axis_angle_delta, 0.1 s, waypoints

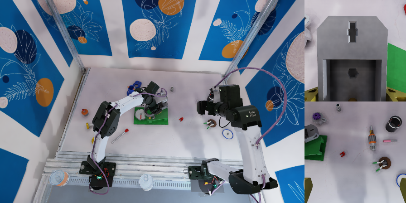R 245 -265 347, 63 7 -77, 11 -99 0, 93. L 380 -17 89, 20 -43 -88, -90 -45 1, 54. Camera -165 18 991, 55 0 -84, 4 -100 3

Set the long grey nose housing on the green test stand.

right position: 0.0 0.0 0.0; rotation: 0.69 0.01 -0.73 0.4
left position: -1.1 1.4 -2.5; rotation: 0.85 0.53 0.06 10.6; gripper: 4.4
